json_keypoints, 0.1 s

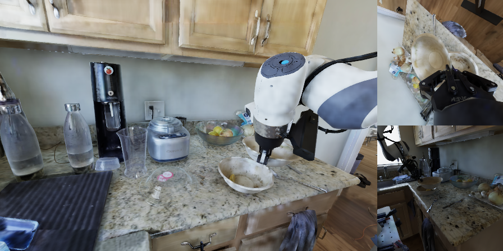R 407 243 142, 30 -48 -82, -43 70 -57, 8. Camera 89 679 398, 87 -39 -31, -39 -92 5
{"arm": {"points": [370.5, 300.4, 241.2, 413.1, 233.4, 150.2, 401.0, 253.1, 134.2]}}

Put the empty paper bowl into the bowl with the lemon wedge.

{"arm": {"points": [383.6, 341.4, 232.6, 421.9, 275.0, 139.7, 413.7, 289.2, 128.2]}}
